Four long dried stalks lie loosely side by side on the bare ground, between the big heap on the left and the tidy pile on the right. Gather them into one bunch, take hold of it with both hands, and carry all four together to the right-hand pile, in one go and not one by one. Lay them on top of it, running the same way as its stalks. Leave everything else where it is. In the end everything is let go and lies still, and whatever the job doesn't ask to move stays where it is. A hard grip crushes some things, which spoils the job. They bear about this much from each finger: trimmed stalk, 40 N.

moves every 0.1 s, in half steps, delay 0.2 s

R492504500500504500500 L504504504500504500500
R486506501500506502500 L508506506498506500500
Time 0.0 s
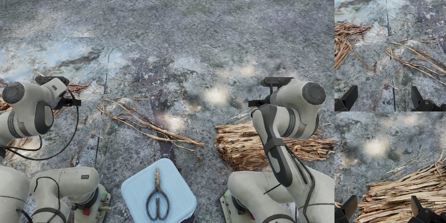C558 R604694381501587549600500497088e585649231 L382694386500587550600502498088e399650235

R464516502498514504500 L519516517496514500500
R450522503498520504500 L526522525496522500500
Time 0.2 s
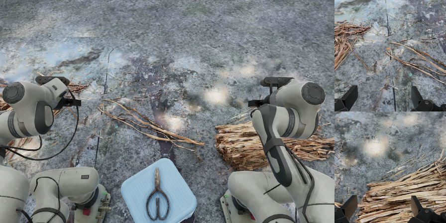C558 R603695381502588548600500495088e585649231 L382694386500587550600502496088e399649235

R428532504496530504500 L538532536496532498500
R416538507494536508500 L544538539494538498500
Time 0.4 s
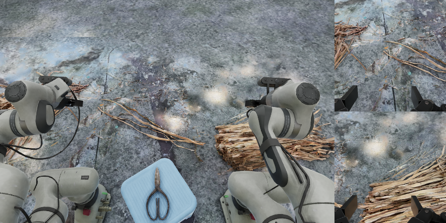C558 R600696381503588547599502489088e583649231 L384696388502588548599503490088e397647237

R402544508494542508500 L551544545492542498500
R394548510495546510500 L553546549490546501500
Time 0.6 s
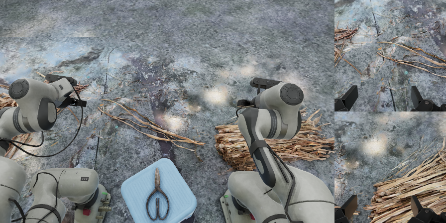C558 R592700381506589545597505478088e581649232 L388700391508588546598502478088e392643241

R390550509494546508500 L555550549490546499500
R394550508493546510500 L553550549492546498500
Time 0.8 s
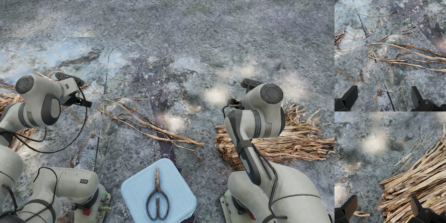C558 R582705382510590542592508462088e578647234 L394705395515590541593502462088e386638249

R394550510493546510500 L551550549492548498500
R394552510493546510500 L551552547492548498500
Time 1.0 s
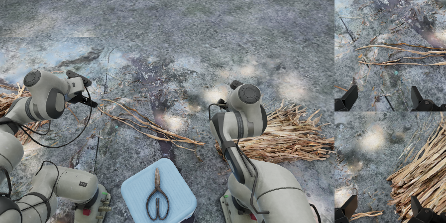C558 R570710382513591538584510447088e574644238 L400710400521591535585500447088e382632259

R394552508495546510500 L553552547490546499500
R394554508493544510500 L551554547490546501500
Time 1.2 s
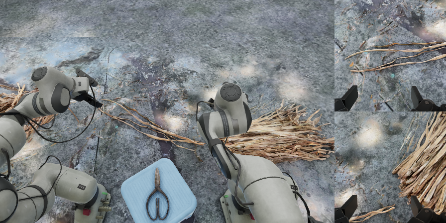C558 R560715383515593533574512433088e570641243 L405716404527592528574498433088e379628270

R396556508493544510500 L549556547490546501500
R396558508493546510500 L549556545490546499500
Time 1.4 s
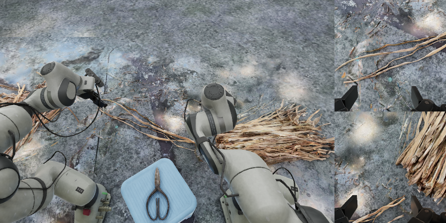C558 R549721383517594529561513422088e566638249 L410722409531593519562496421088e379624282

R396562508492546508500 L547558543490546499500
R396564508492546508500 L547560543490548499500
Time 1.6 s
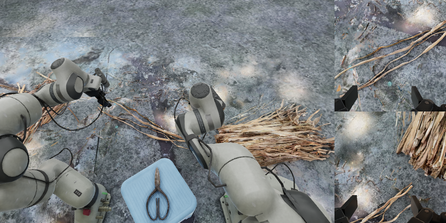C558 R538727384517596524547513413088e561635256 L416728413533594511547494412088e382622294

R398566510493546510500 L543562542490548501500
R400568510495546512500 L543566542492546500500
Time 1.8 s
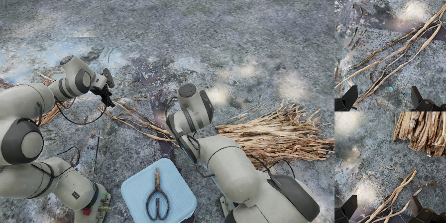C558 R528733384517597518531512406088e557633264 L420734417534594502532490406088e388622306

R402574508495544510500 L538566538492546500500
R404578508495544510500 L536568534490546499500
